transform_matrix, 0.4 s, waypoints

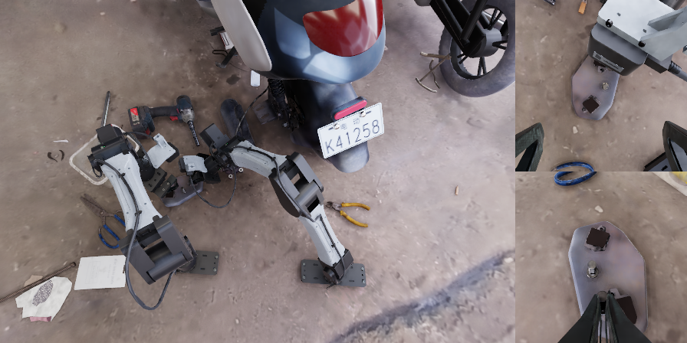R 256 246 66, -27 69 -67, 91 41 5, 7. L 210 306 182, 31 -23 -92, -59 -81 0, 98. Camera -149 18 952, 46 1 -89, 7 -100 2
right matrix: -0.305 0.912 -0.273 0.256 0.598 0.406 0.691 0.246 0.741 0.048 -0.669 0.066; gripper: 0.007
left matrix: 0.747 -0.586 0.314 0.210 -0.541 -0.810 -0.227 0.306 0.387 -0.001 -0.922 0.182; gripper: 0.098

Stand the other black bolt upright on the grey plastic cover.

right matrix: -0.163 0.915 -0.370 0.266 0.399 0.404 0.823 0.302 0.902 -0.013 -0.431 0.059; gripper: 0.001
left matrix: 0.730 -0.593 0.338 0.211 -0.546 -0.805 -0.232 0.305 0.410 -0.015 -0.912 0.188
